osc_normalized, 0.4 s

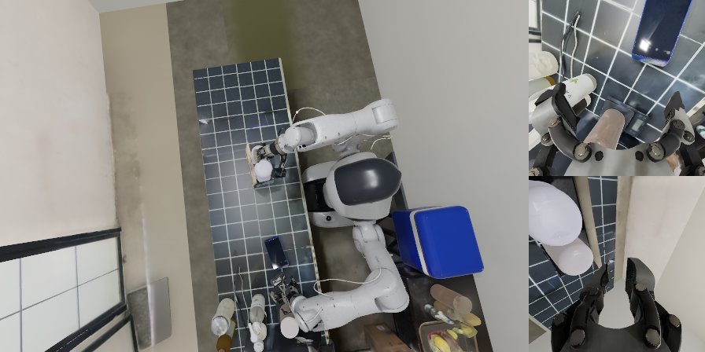R 460 -199 384, 68 5 -73, 73 6 68, 23. L 440 425 200, 38 -20 -90, -88 -39 -28, 121. Camera 449 17 1332, -1 -13 -99, -99 15 -1

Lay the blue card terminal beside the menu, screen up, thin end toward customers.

[0.000, 0.000, 0.000, 0.000, 0.000, 0.000, 0.60, -0.045, -0.249, -0.416, -0.066, 0.263, -0.216, -1.00]
